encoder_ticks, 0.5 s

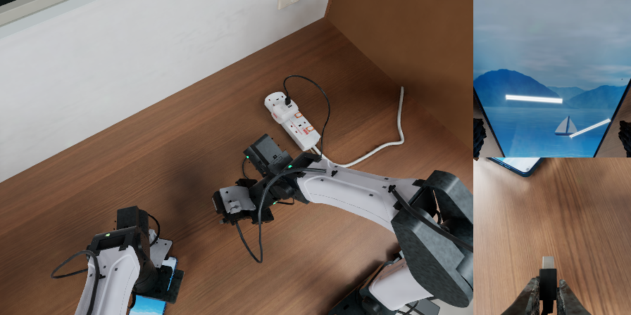R joints 8 97 52 -25 -41 -60, 317 -88 75, 15 68 -71, 97 -23 -2, 11. L joints -22 116 76 -63 -4 22, 289 143 20, -19 14 -97, -69 -72 3, 89. Camera 159 9 764, 36 -25 -90, -56 -83 1
2142,3155,2644,1760,1582,1363,11,1793,3368,2908,1329,2002,2300,89

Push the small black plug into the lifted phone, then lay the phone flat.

2141,3154,2646,1759,1582,1362,0,1790,3363,2884,1360,1996,2305,89
